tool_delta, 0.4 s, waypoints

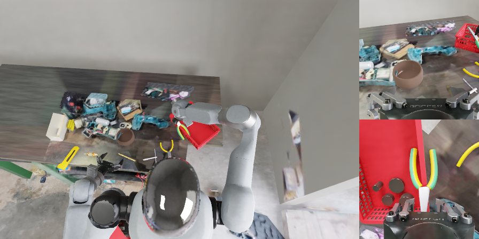R 22 1178 673, -5 96 27, -83 11 -54, 42. L -331 1127 422, 24 56 79, 95 2 -30, 102. Camera 1297, 2 86 51, 100 -3 0

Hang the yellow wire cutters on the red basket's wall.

R497498458500499499501
